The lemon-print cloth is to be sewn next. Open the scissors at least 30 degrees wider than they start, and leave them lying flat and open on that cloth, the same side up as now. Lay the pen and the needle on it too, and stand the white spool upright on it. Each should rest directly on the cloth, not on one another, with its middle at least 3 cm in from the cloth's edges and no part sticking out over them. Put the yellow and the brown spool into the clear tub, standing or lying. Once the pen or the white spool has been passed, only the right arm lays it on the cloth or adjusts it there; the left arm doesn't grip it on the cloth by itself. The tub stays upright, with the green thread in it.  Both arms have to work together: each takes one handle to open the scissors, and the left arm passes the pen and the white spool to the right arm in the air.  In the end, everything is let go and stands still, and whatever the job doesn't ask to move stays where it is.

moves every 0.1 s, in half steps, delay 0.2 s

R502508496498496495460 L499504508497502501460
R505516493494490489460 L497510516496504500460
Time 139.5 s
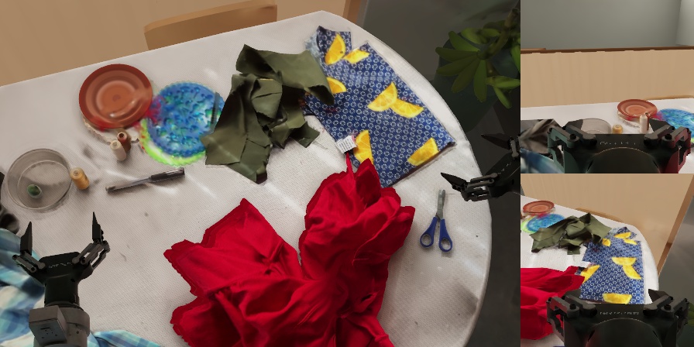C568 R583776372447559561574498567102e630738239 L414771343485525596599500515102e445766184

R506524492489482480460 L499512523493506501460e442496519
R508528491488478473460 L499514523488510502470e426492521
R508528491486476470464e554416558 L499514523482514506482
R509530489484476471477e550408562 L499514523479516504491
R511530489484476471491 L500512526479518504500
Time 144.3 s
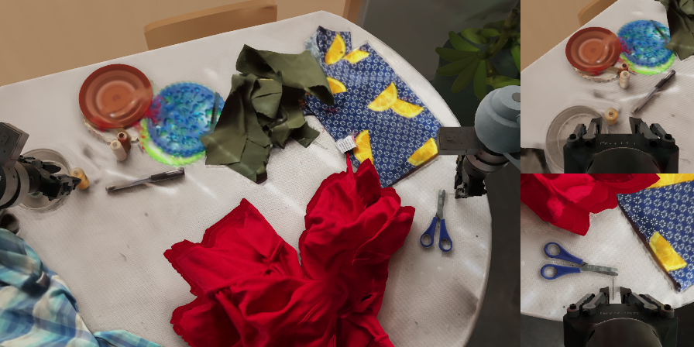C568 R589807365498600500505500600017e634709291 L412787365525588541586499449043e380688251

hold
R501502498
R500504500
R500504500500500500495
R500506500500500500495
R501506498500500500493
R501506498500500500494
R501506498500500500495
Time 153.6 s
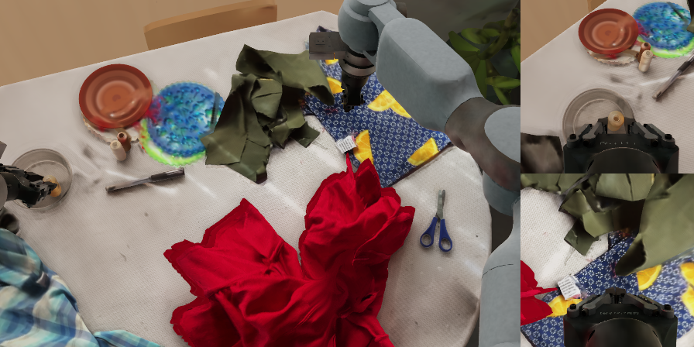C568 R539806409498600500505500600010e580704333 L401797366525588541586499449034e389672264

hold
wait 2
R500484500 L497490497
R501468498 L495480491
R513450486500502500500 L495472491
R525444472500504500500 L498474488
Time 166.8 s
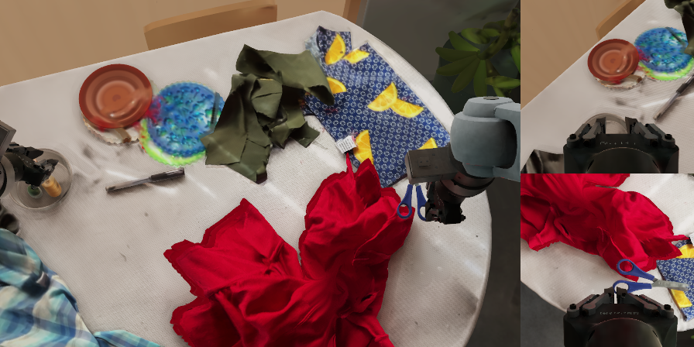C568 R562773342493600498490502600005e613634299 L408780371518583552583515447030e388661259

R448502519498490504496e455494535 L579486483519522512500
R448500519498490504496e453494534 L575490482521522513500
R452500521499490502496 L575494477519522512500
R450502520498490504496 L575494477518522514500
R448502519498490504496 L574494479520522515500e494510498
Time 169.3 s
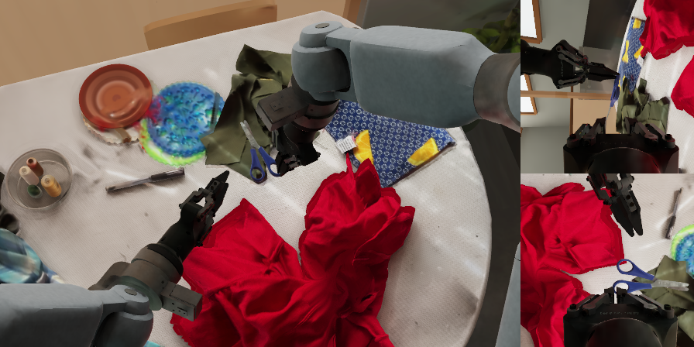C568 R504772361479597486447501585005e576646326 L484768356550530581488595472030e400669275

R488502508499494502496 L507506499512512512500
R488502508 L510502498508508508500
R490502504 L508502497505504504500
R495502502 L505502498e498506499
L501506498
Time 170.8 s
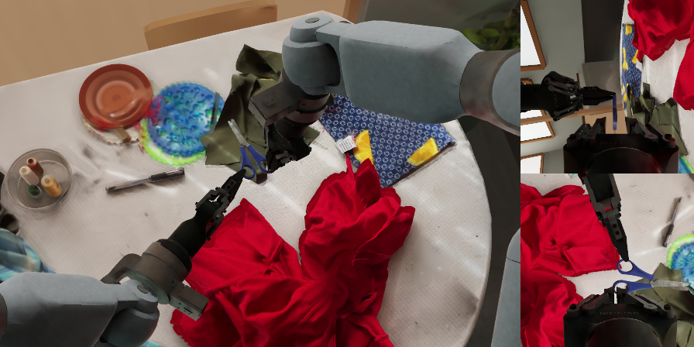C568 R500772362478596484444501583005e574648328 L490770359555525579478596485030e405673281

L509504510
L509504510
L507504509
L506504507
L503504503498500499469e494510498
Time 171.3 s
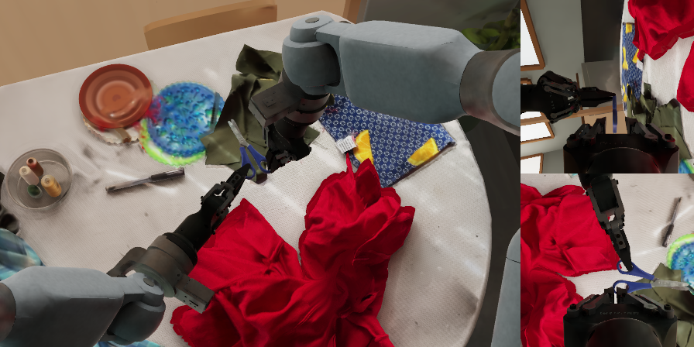C568 R500772362478596484444501583005e574648328 L492771362555525579478596485030e406675282

L502502501498500499469e492508494
L500500500500500500480
L500500500500500500494
L500500500500500500494
L500500500500500500494
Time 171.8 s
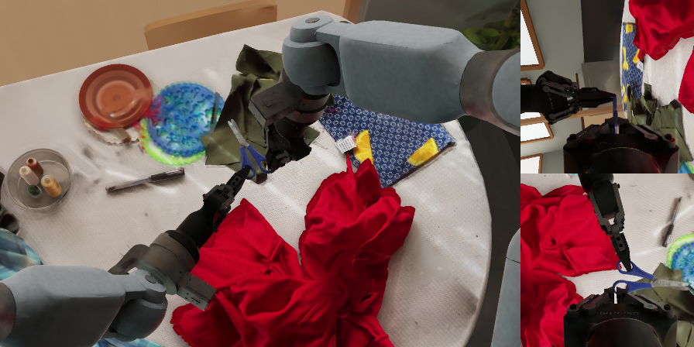C568 R500772362478596484444501583005e574648328 L493771362556525579478596485007e406675281

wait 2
R503500503501490503496 L496500498498508499494
R508502508503482503496 L493498497497516497494
R506502511505478504496 L485498500495522496494
R507502514507476505496 L484498502494524498494
R503502512505482504496 L486496503498520499494
R503502512505482504496 L486498503498518499494
R505504513505480504496 L487498501496520498494
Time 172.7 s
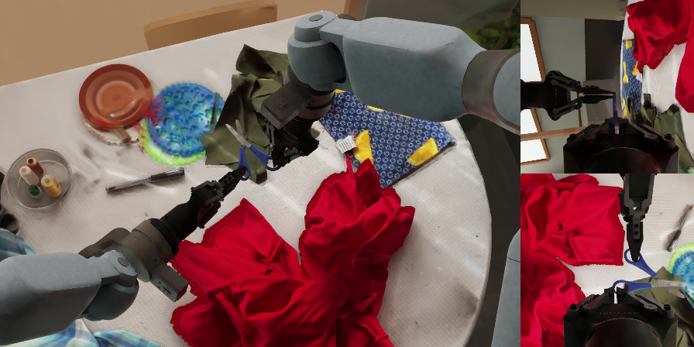C568 R502773364479596484430497572005e574649328 L491771362569526568478596485007e404672280

R503502512505484504496e509512504 L487498505496516498494e492500494
R502502512503486503496e509512504 L489498506498514499494e493504495
R501502509503486503496 L490498504496514498494
R500500506501492503496 L491498505498508499494
L496500505
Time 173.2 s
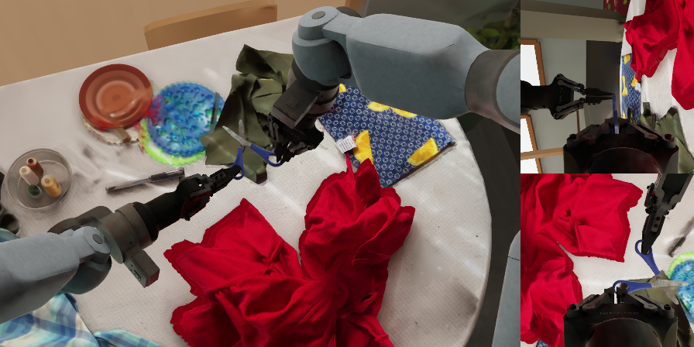C568 R504774366479596484420492560005e576651329 L489770361579527555478596485007e404671279

hold
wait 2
L498500499500500500523
L498500499500500500523
L500500500500500500519
L500498500500500500506
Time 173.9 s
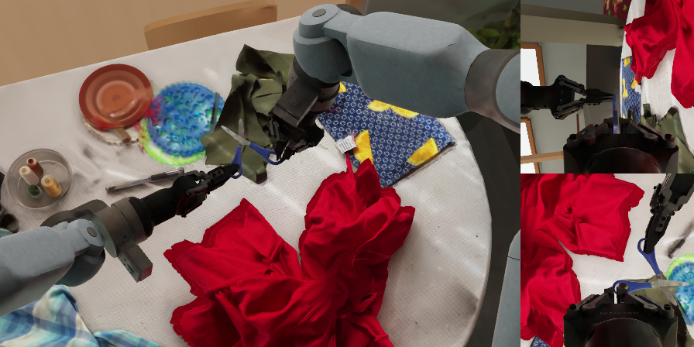C568 R504774367478596483419492558005e576651329 L488770362580527553478596485017e404671279

R514500504 L486496492
R528500510 L475492483
R546502515 L454490476
R554500521 L444488472
R557502524 L433496483498496499500
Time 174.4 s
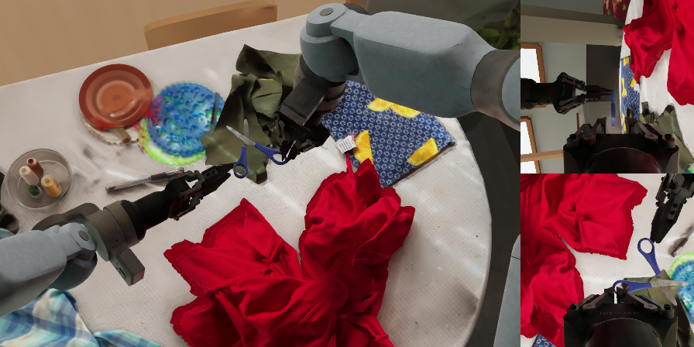C568 R508774368478596483419492558005e579652328 L483769359580527553478596485029e401670276

R557504524503502497496 L433502493496494498500e465504466
R557506524504500495496e537512494 L431508503491490496500e466506466
R554506521506498496496e537514494 L428510511485484494500
R551508519506498496496 L431512510479480493500
R551510517505498493496 L429512509477476492500
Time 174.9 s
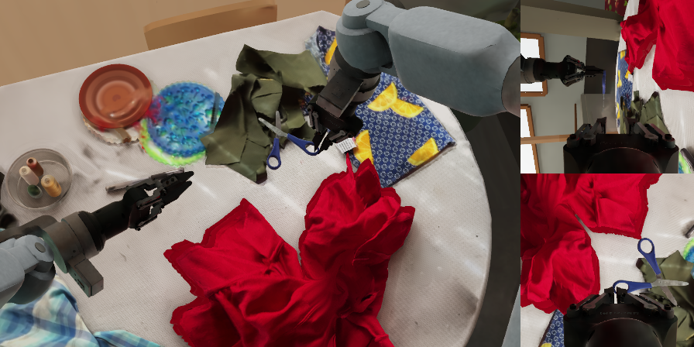C568 R523776373481597485418492557005e586653327 L466770357577528557482596477029e393669269

R552508520508498492496 L433508509476476490500
R554508521508498491496 L435512505474476489500
R553508518508498491496 L431510508476476490500e475494466
R553508518508496491496e525508493 L432510506475476492500e476494464
R555508519508498491496e529512493 L433506511476474490500
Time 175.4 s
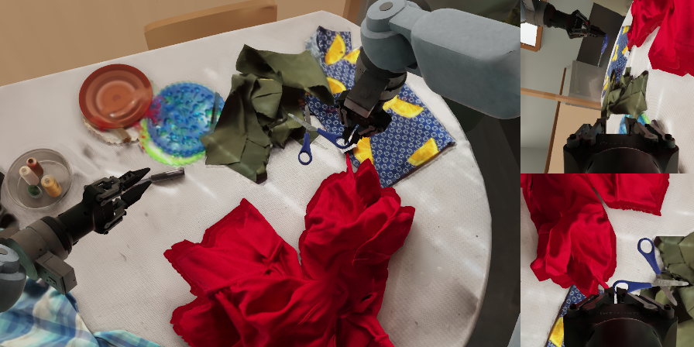C568 R535779377487599490417495555005e591654326 L449774360567536565496589455029e389667264

R551510517506498492496 L436502512476476490500
R550512515506496492496 L434510507476476490500
R553514518506498492496 L431508510476474490500e482498471
R554514516505500493496 L431512508475474492500e479502467
R552516520506498496496e525516493 L431504514478474491500
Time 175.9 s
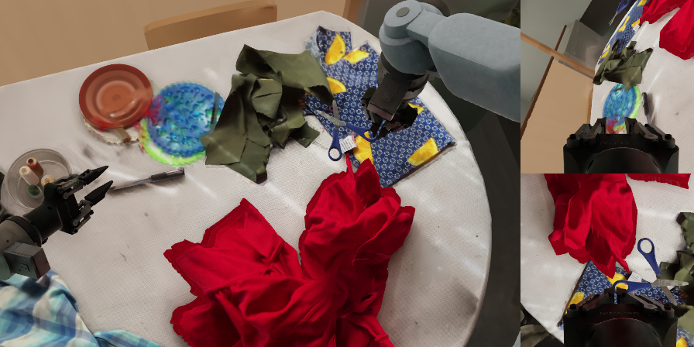C568 R550782382497600496415499552005e596655324 L429778361553548570519573435029e386665257

R555520519e526522496 L434504513476476490500
R549524517 L430508512475476492500
R549528518 L427510513477474492500e489506485
R549534518 L428514511475474492500e488512486
R546538515 L436514512476474490508
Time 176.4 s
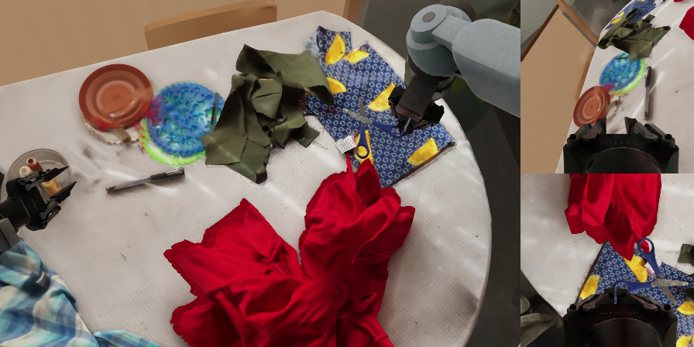C568 R562787386498600498414499551005e600659323 L411782364541561568541554427029e383664253

R544540514 L440512514478474491508
R536538513e509534504 L450512511476476490505
R530536511e509534504 L457510510476476490500
R518530508 L466506509477474492500
R512526507 L471506507475474492500
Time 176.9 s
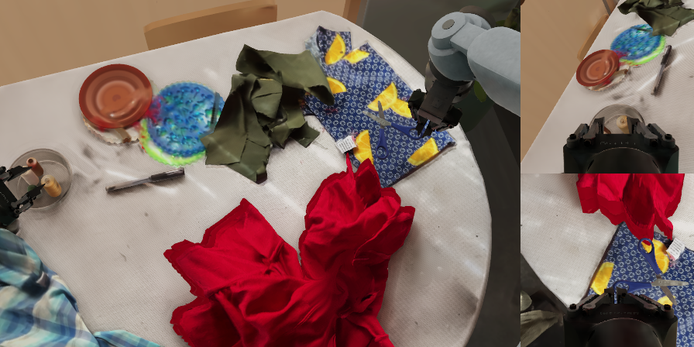C568 R571796389499600498414500551005e602665324 L397786365533572562561534428036e383666253

R507522505 L482502507476476490500
R503520503 L481500509478476491500
R500516504 L485504505476476490500e508510517
R502514505 L487502505478476491500e509512519
R500514504 L487500510482480492500
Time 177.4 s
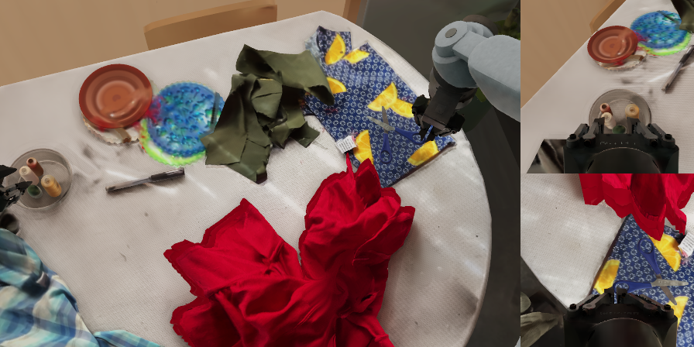C568 R574802389498600498414500551005e602669325 L391788365526582550579512440036e386666258

R501514503 L488500508485484494500
R499512502 L486502507491490496500
R500510504 L488502503494494498500
R500506504501500498514 L494500504
R500500504501500498512e505508498 L500498504
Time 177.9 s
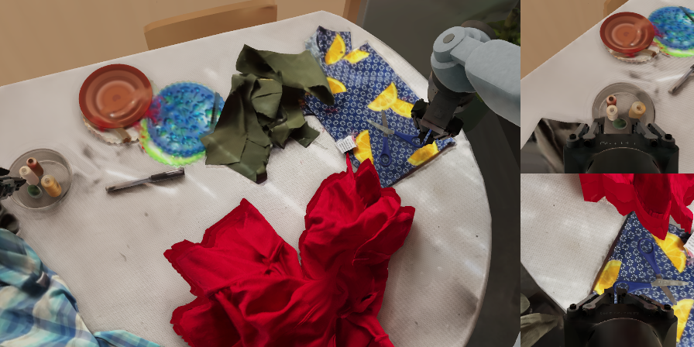C568 R574805389498600498414500551005e601671326 L387790366524588542587499451036e388669263

R498498504501500498509e508508497 L506498502
L506498502
L506498502
hold
hold
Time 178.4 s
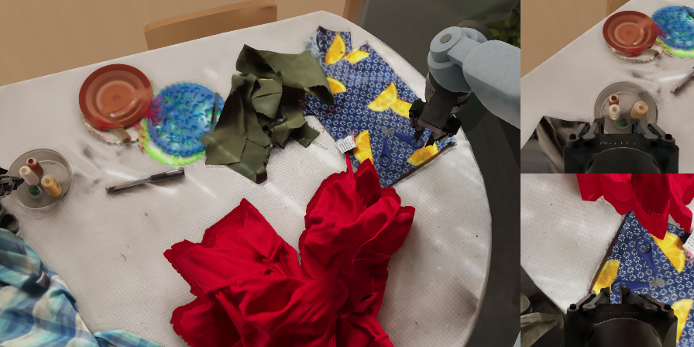C568 R574806389499600498414500551015e601673326 L387789366524588541588499452036e389669263

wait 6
R500488500 L503510503
R500478500 L504518506
R497466501 L503524508
R494460498 L500522511
R490458498 L502518512
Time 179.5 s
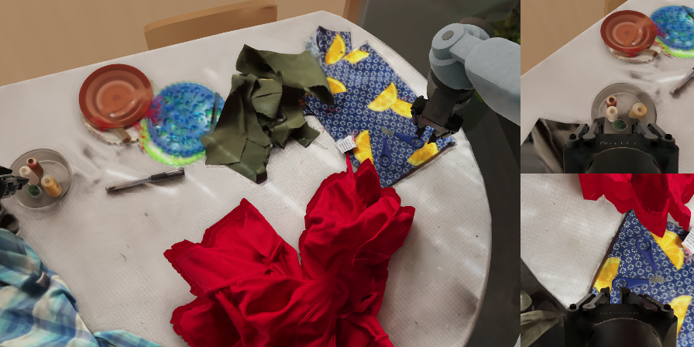C568 R574803390500600499414501552015e602671325 L388792367524588541588498452036e389671264

R488460497 L501514509
R486462496e516490487 L499512508
R486462498e518492488 L500512506
R483462499 L500512506
R483460499 L500512506
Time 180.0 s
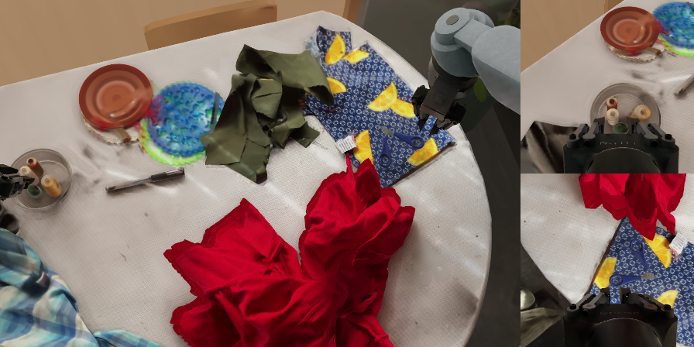C568 R572792390500600498414501552015e605667323 L389796369524588541588498452036e391674267

R486464498 L500510506
R487468499 L500510506
R492482499 L498504506500500500464
R496492500 L497502501500500500464
L495498502501498503476
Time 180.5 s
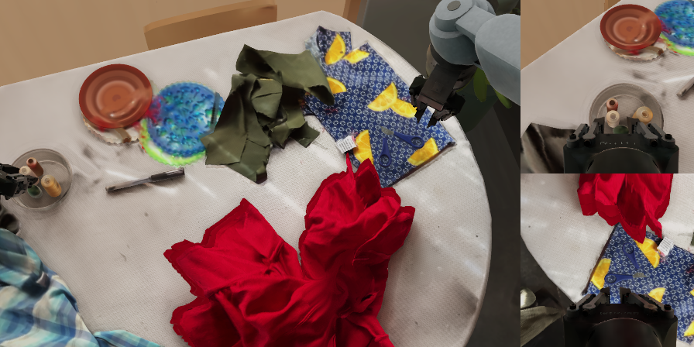C568 R570785390500600499414501552015e606664321 L390799370524588541588498452030e392676269

L497500501501498503481
L498498499500500500481
L496498498500500500481
L494484500
L497468497
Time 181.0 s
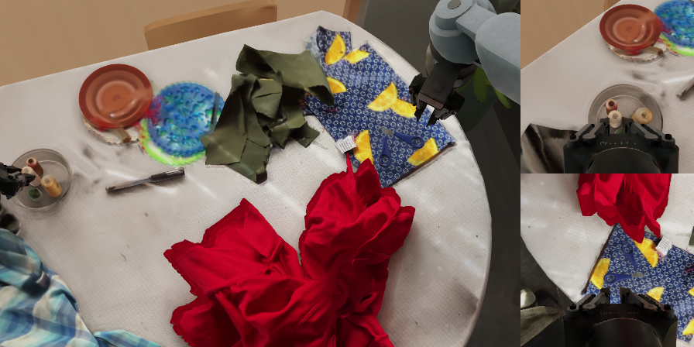C568 R570784390500600499414500552015e606664321 L390798370524588541588499452020e392676268

L498452499
L500454496e487478479
Re508508497 L500460496e487484479
Re508508497 L504466500
L506472502
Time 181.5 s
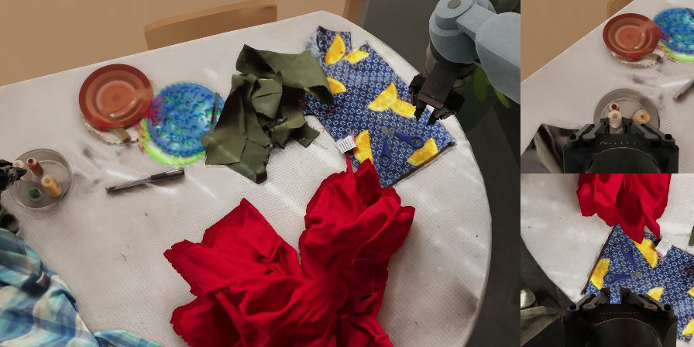C568 R569784390500600499414500551015e606664321 L389790370523588541588500452020e390671265

L503480499
L501484498
L501486498
L501486498
L499486497
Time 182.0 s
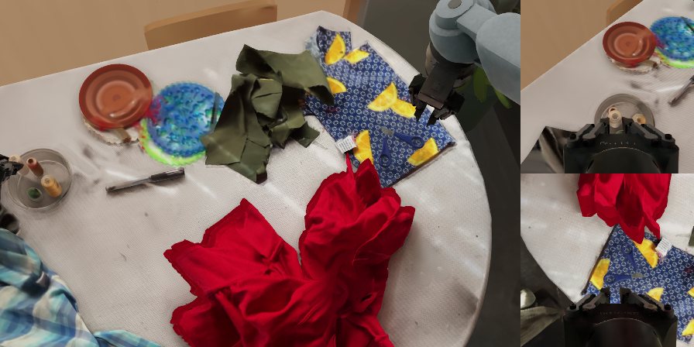C568 R569784390500600498414500551015e607665321 L389784370523588542588499452020e389668263

L499486497
L499490497
L499496497
hold
hold
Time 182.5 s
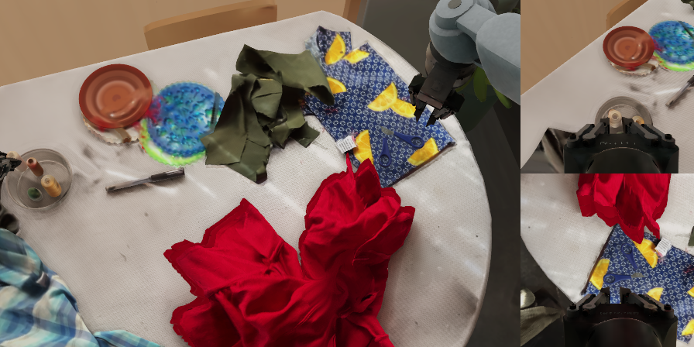C568 R569784390500600499414500551015e607665321 L390780370523588542588499452020e389666262

hold
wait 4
R486498498499502502500 L514500502
R473496497500506506500 L530500506
R457494495497514512500 L554498510501504498490
R451494492496520516500 L572496515501506498490
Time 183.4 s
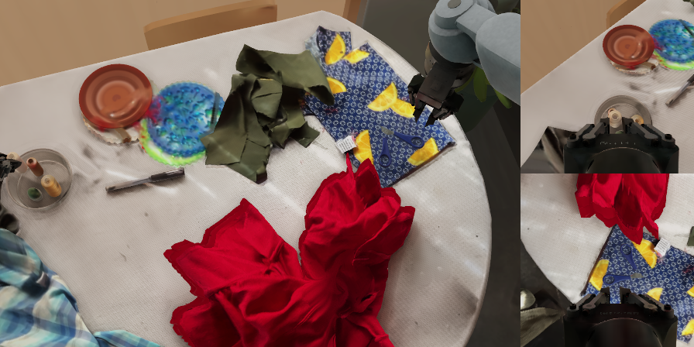C568 R567784390498600498415499553015e607665321 L391781370523588541588500453020e389665263

R452496495495526517500 L576496515501506498490
R453496498495530522500 L577496513501508498490
R456498497495532522529e524524490 L573498511500508500490
R454498496495532522529 L574498514500508500490
R447500491494530524520 L577498513501508498490
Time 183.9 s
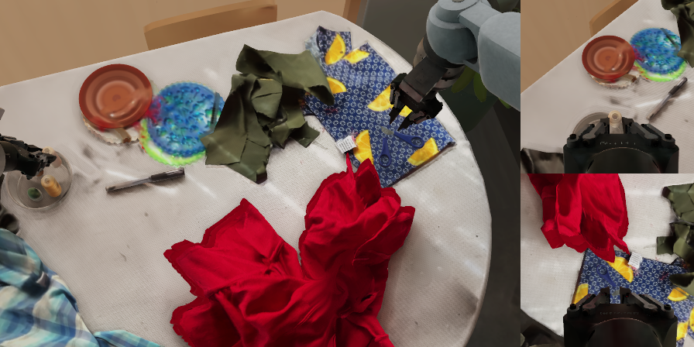C568 R555783388480598497432489573024e609668320 L408781373525588540585499448020e392664266

R448500493494530524505 L574498514501508498490
R451500492494532524500 L573500511500508500490
R451502492494532524500 L575500512500508500490
R450502490492530523500 L576500510498508499490
R450504490492530523500 L573500511500506500490
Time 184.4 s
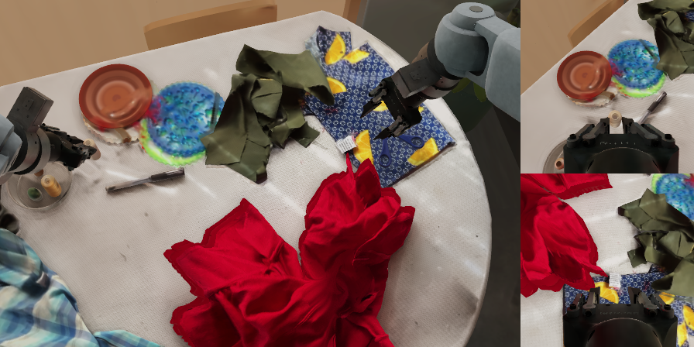C568 R542783387459591501460481590043e615673317 L426780376528588538582500442020e397663271

R452504491495530522500e527532483 L573500513501506498490
R453504489495530522500e527534481 L574504510499508497490
R448502489494530524500 L573502511500508500490
R448504489492530523500 L573500513500506500490e536494528
R451504488492530523500 L575500512501508498490e538494527
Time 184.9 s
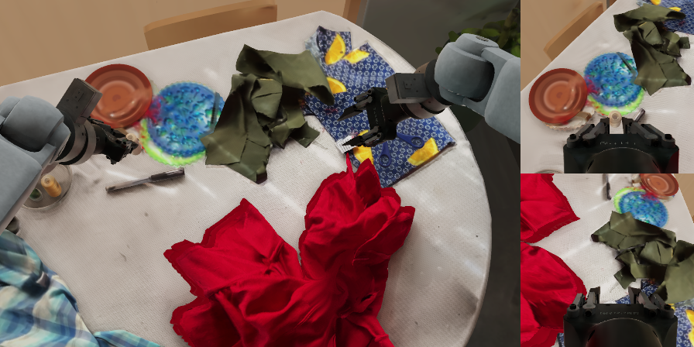C568 R530783385443581511491481598043e620679314 L444780379530588536578499437020e404663277

R452504486494530524500 L568500514500508500490
R452506486494532524500 L564498514500506500490
R452506486492530523500 L570500514500506500490
R450506485492530523500 L573500513500508500490
R451504488493530521500 L573500513501508498490
